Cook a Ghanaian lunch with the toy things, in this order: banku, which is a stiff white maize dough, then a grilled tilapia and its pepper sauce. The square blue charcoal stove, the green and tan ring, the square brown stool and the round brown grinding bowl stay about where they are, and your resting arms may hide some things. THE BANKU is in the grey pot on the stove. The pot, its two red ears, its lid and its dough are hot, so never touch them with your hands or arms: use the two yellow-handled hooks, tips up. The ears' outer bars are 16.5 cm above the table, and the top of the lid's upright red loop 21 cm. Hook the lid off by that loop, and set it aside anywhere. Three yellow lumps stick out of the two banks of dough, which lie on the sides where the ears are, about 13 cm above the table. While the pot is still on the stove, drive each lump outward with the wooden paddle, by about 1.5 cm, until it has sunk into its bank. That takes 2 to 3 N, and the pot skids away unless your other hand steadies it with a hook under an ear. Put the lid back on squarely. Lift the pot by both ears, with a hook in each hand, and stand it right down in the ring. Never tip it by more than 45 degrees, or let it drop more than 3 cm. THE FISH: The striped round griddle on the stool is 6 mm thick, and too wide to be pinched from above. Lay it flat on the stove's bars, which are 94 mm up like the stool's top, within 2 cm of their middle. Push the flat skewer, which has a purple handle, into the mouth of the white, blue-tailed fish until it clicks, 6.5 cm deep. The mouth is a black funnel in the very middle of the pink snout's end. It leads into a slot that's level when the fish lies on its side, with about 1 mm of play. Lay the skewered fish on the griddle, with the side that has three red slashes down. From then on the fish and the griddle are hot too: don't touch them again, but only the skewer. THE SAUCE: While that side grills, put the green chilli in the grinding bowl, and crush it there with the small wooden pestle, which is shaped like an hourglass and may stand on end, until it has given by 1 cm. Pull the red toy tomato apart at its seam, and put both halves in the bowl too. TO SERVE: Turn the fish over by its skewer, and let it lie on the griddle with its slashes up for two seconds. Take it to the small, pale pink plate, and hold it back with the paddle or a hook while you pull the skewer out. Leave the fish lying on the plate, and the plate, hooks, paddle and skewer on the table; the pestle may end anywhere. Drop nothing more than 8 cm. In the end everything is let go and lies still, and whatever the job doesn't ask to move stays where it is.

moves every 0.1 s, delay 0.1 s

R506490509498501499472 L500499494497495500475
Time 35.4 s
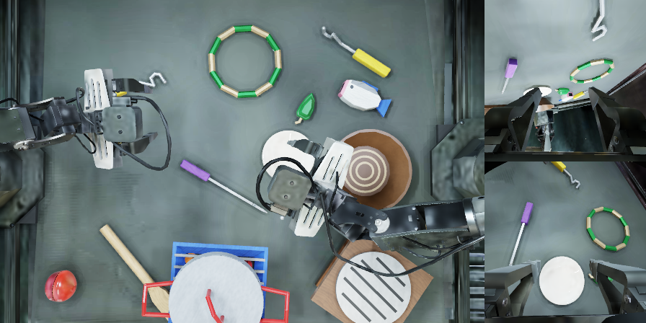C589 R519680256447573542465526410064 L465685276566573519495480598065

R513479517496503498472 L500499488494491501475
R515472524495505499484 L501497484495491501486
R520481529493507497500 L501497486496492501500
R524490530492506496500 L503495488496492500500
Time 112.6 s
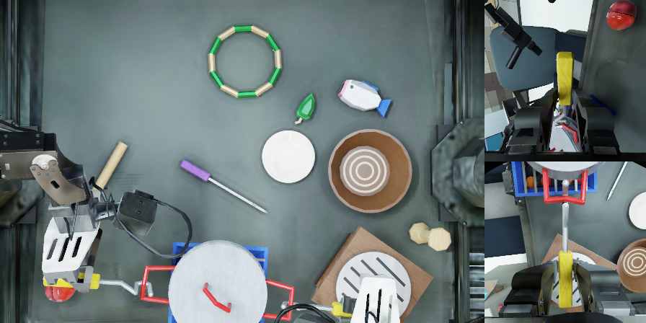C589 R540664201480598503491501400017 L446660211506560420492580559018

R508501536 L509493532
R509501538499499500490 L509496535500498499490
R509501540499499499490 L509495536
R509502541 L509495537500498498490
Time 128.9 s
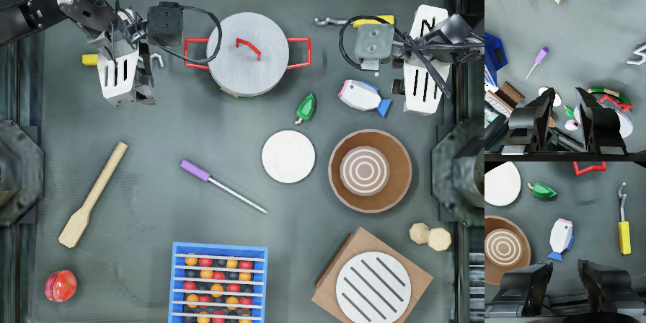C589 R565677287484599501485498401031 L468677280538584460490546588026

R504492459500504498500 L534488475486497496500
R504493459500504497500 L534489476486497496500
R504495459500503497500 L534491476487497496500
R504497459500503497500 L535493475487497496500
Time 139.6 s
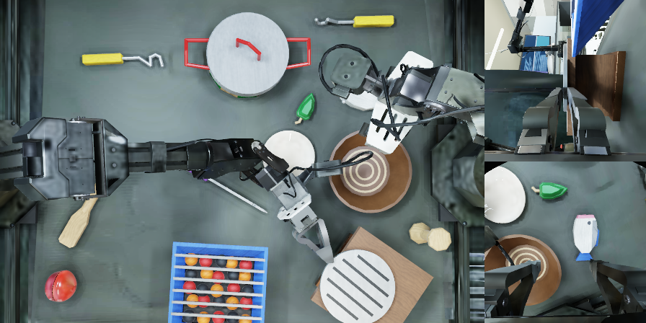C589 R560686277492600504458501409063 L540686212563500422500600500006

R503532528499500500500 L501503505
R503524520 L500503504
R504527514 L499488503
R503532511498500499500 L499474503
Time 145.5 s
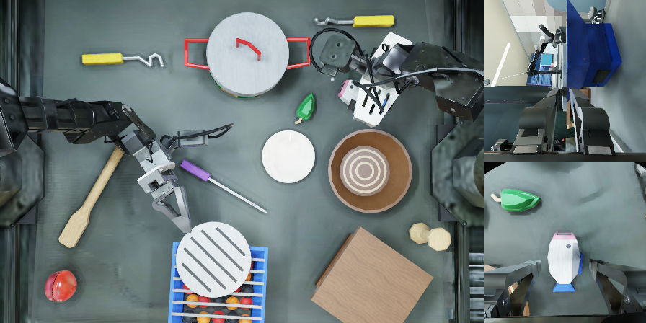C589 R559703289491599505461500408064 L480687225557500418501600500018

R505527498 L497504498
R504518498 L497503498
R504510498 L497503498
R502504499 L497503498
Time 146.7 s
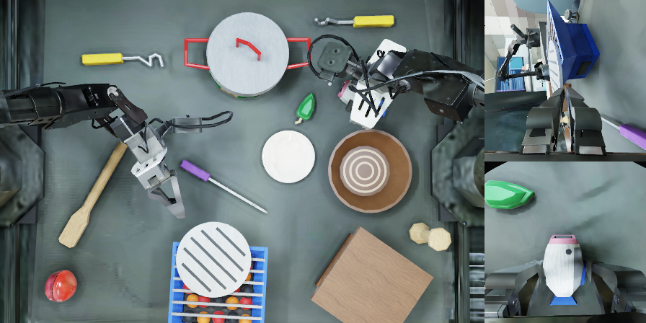C589 R560710289491599505461501408051 L478686232551534421481594528000

L519494499520506507500
R500487500 L518493501518505506500
R499472501 L517493502516504504500
R497460503501501501490 L517492502514504503500
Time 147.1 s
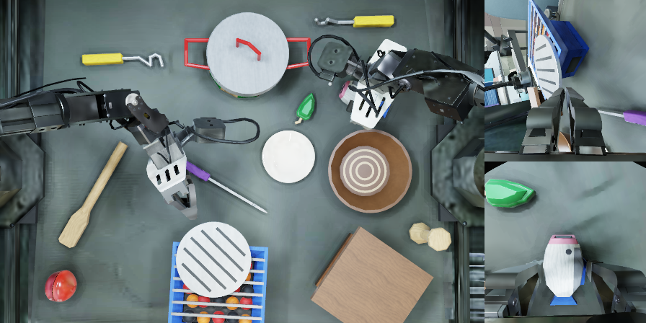C589 R560706288492600503460500408051 L483686231540554427473584547000

R497470504 L518494502515504505500
R498485503 L520496502517505508500
R499496501 L516497501513503504500
R500500500 L510499501507502501500
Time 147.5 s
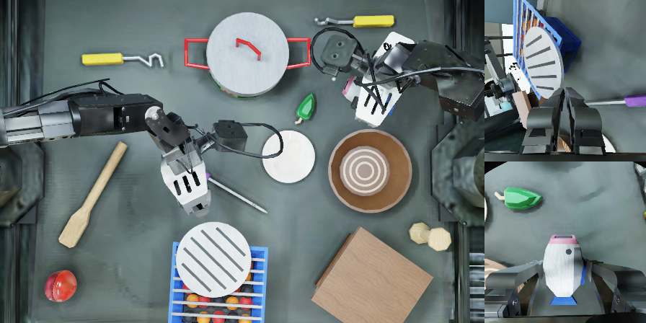C589 R560700288492600504461500408051 L486685232532568434469573560000

L506498493
L505498485
L505498478
L504496475
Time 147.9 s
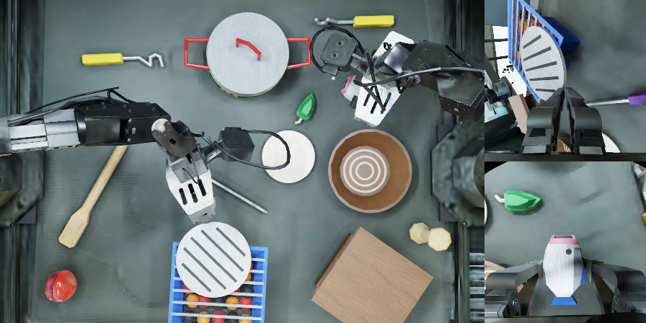C589 R559700289491599504460500408051 L488686228530571436469571564000

L503497474
L503496472
L504497470
L504498469
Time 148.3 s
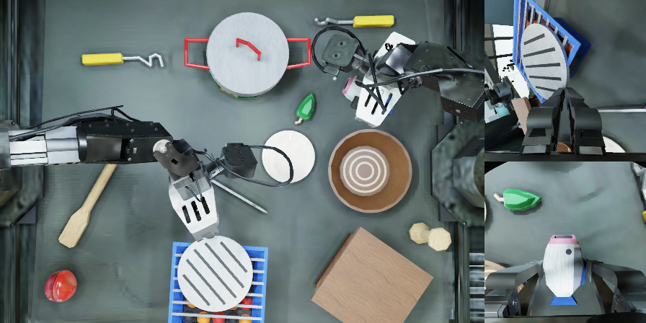C589 R560700288491599505460500409051 L489685221531571437468571563000

L504498480
L504498490
L502499492
L502500493
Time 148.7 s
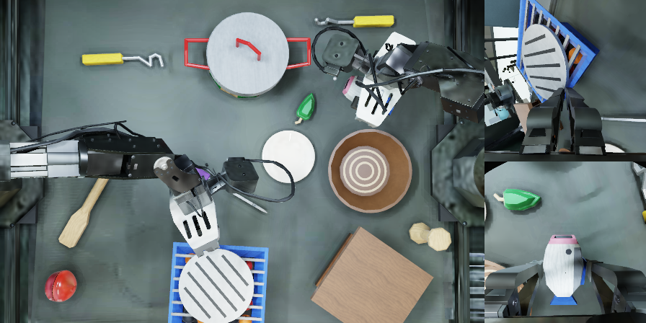C589 R560700288491599505460500409051 L489685218531571437468571563000

L502490499
L502482506
L502478510
L506474513500498496500
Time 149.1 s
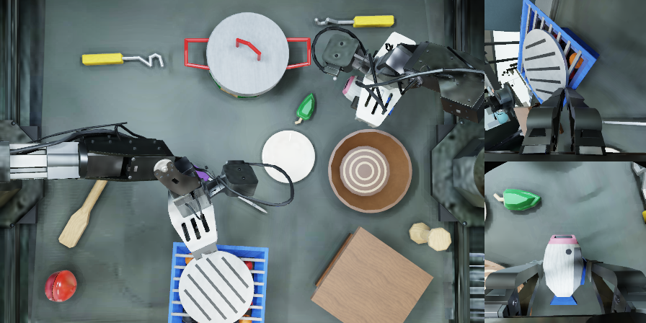C589 R560700288491599505460500409051 L488684218528571436468570564000

L508475513500498495500
L508478510500498496500
L507480509500498496500
L507482508500498497500
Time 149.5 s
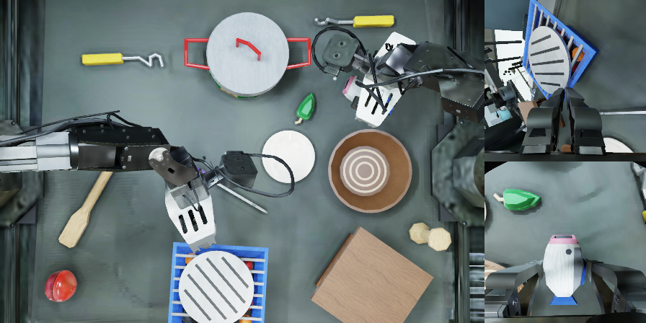C589 R560700288491599505460500409051 L488679221529571435468571563000

L507483506500498497500
L507486505501499497500
L507488504501499497500
L506491502500498497500
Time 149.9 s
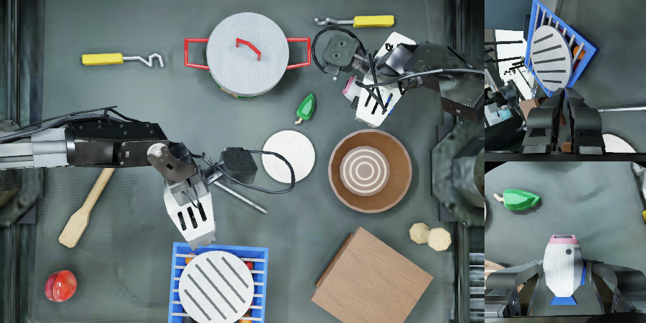C589 R560700288491599505460500409051 L488678222528571435469570564000

L505495501
L504496501500498498500
L503497501
L503496500
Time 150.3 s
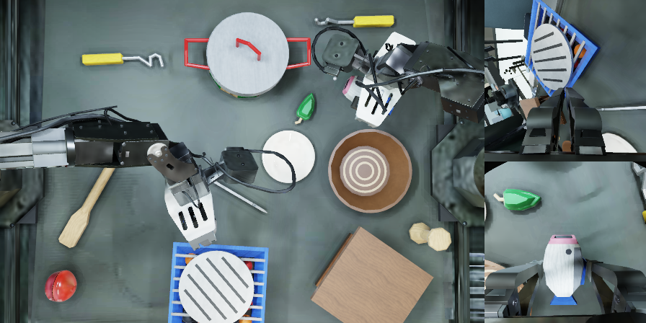C589 R560700288491599505460500409051 L488678222529571436468571563000

L503496501
L503496501
L503496501
L504496501
L503496501
L503496501
L503496501
L503496501
L503495501
L503496501
L503496501
L504495501
L504495501
L503496501
L504496501
L503496501
L503486508506505496540
L504476516512511493540
L504472521515514491529
L503474523516514491509
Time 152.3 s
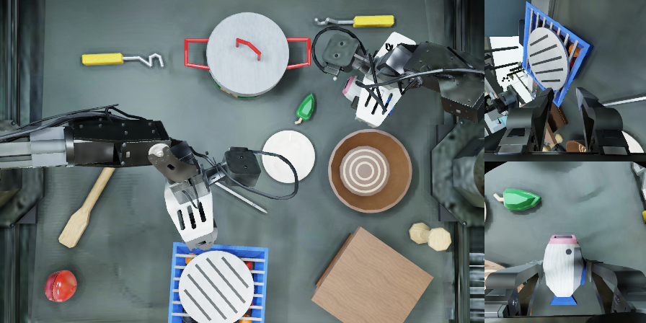C589 R560700288491599505460500409051 L487675225524576440478565573038

L501479523517515492500
L501481522517515492500
L500484520516516492500
L500485517516516492500
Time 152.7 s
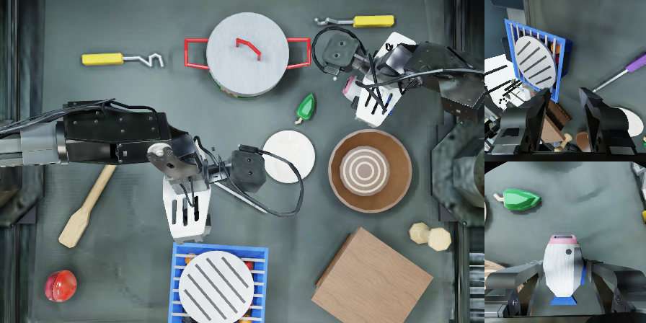C589 R560700288491599505460500409051 L486672232518585450495552585039

L500489516516516492500
L501492516516516492500
L500505518516516493500
L499516519516516493500
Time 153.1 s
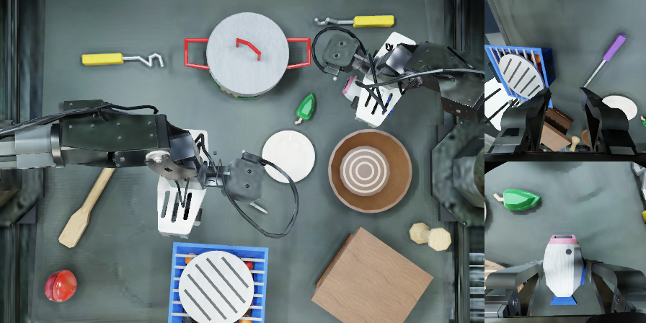C589 R560700288491599505460500409051 L484673239513593465519533593039

L499526517516515494500
L498532516515514495500
L500526511511510496500
L501529510509509496500
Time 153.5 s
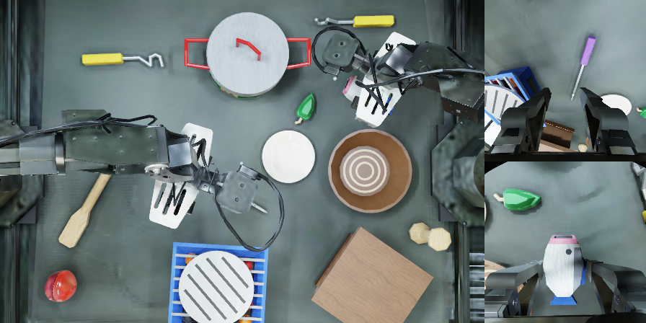C589 R560700288491599505460500409051 L482682245513597479536516592039

L501532511509509496500
L501533510509508497500
L501526507507506497500
L502521504505505498500
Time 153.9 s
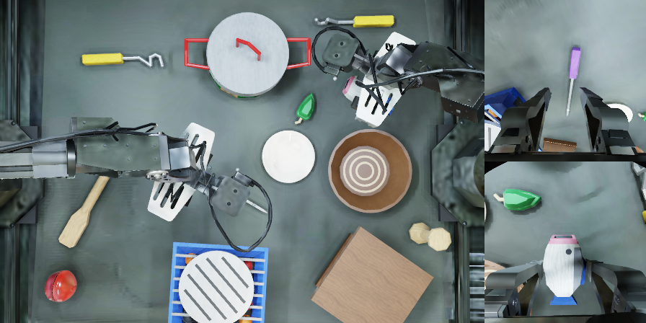C589 R560700288491599505460500409051 L481692248513598486545507589039

L503518502504503498500
L502517501503502498500
L503514501502502498500
L503511501
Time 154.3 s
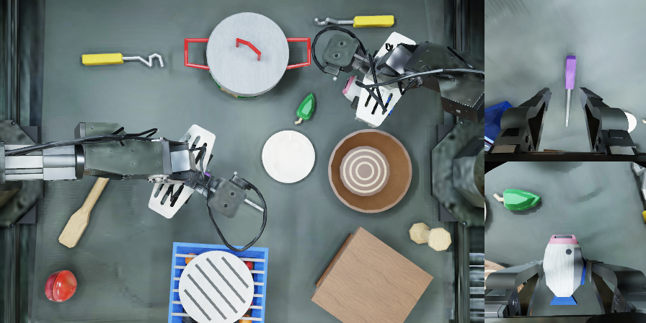C589 R560700288491599505460500409051 L481698249514598489548503587039

L503509501502501498500
L502509501
L502509500501501499500
L503506499
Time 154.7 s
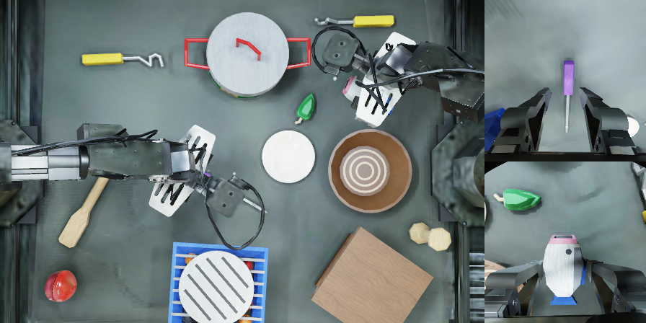C589 R560700288491599505460500409051 L481702250514599491550501587039

L503504499
L503502499
L502501500
L503500501
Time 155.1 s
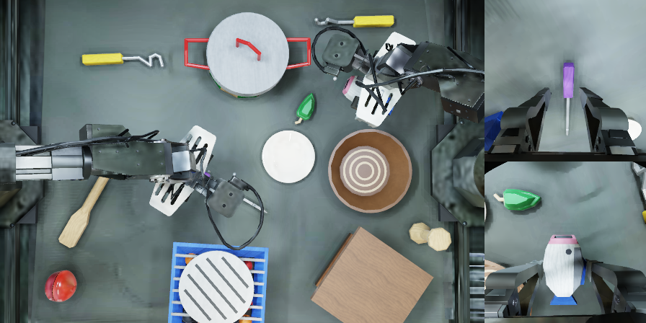C589 R560700288491599505460500409051 L480703250514599491551501586039

L503500500
L502500501
L503500501
L502500501
L503500501
L503499501
L504498501
L503500501
L504499501
L504499500
L504499500
L504499501
L504499501
R497485497495499501490 L504503501
R492471493490497502490 L504506501
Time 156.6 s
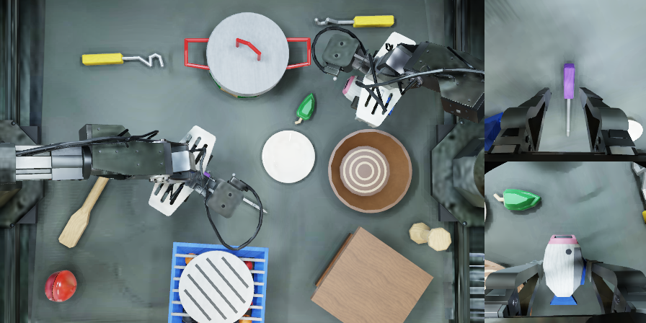C589 R560699287491600503460499408051 L480703250514599491551501586039

R489460492487497504490 L503510501
R491469496490499504490 L503507501
R490469494489499504490 L503509502
R488466490486497503490 L503511501
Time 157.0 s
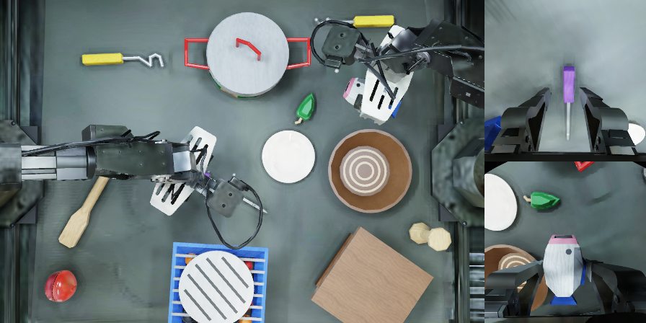C589 R557690285489599490463486408051 L480706250514599491551501586039

R488466490486497503490 L503511501
R487467488484497504490 L504506502
R485466485481496505490 L503502502
R488474489485497504490 L503501501
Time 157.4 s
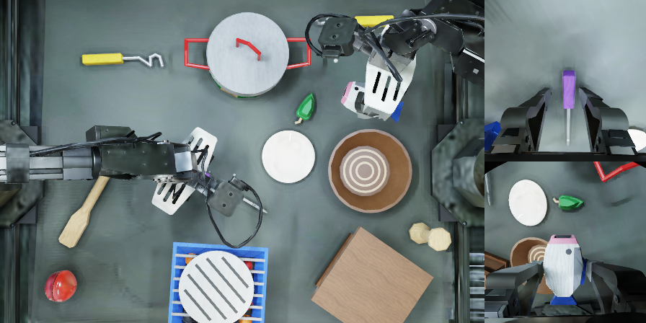C589 R553679280486595472466469411051 L481709250514599490551501586039

R486475487484496504490 L503501502
R484474485481495505490 L504500502
R482475482477494506490 L503500502501498499461
R482479482476495507490 L503500502501498499461
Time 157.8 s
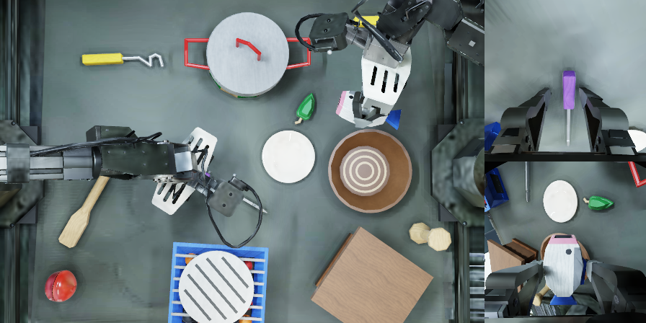C589 R548670273485584448473446420051 L480709250514599491551501586025

R481486481476495507490 L504499502501498499475
R481491481477494507490 L503500501500499499485
R481494480477494507490 L503500500500499499485
R481495478477494507490 L504499501500499499485
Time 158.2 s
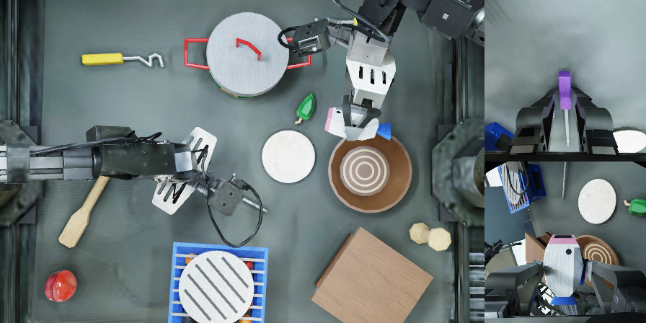C589 R543667267484568429479427435051 L480709250514599491551501586016

R481497478476494507490 L503500501
R481498478476493508490 L503500501
R483499480478494507490 L501485501500497499490
R485500483481495507490 L500470501500496499490
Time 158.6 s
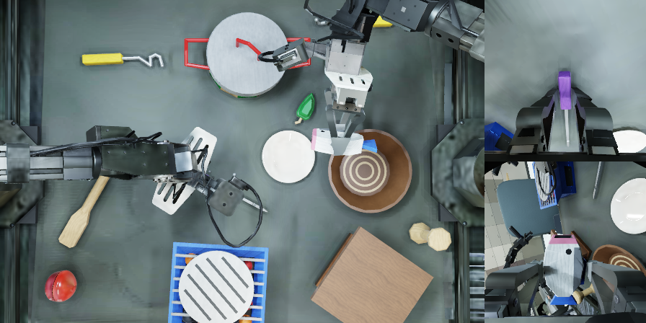C589 R538668259486545412486411457051 L480709250513599491551501586016

R487499485483496506490 L500459500501495498490
R486500486483496506490 L500453500501491496490
R486500486482496507490 L496452499501488496490
R488500487484496506490 L496457498501488496490
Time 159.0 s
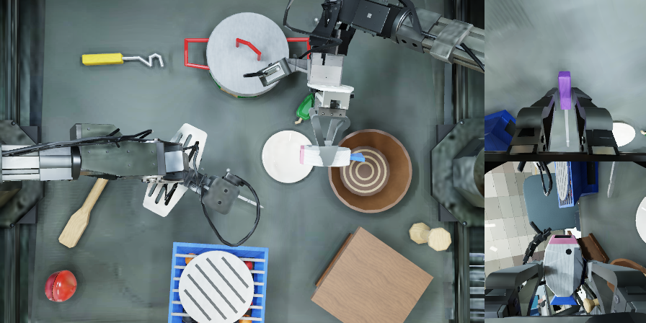C589 R533670253488525404491403476051 L476698251511599492543502590016

R488500486484496507490 L494459497500487496490
R487501486483496507490 L491457496500485496490
R488501487484497506490 L492461498501486496490
R493499492490498505490 L491461498501486496490
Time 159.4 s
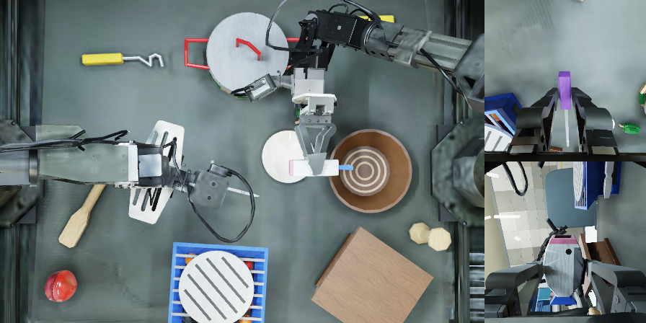C589 R529672248492506401496400494051 L471686250513599494527502596016

R496496498495499504490 L489459497501485496490
R498495500498500504490 L491463497501486496490
R499495500499500503490 L496464497501487496490
R499496500500501503490 L500467498501488496490
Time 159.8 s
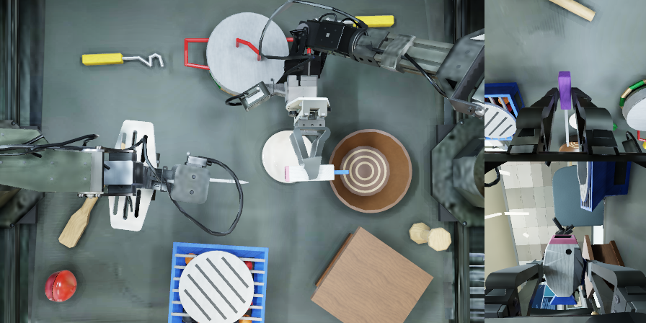C589 R528672247493501400496400499051 L465675249513599498509501600016

R499495500499501503490 L504474499500492496490
R499495500499501503490 L512483499500496496490
R500495500499500503490 L518488499500497497490
R500496500499500503490 L520491499500498497490
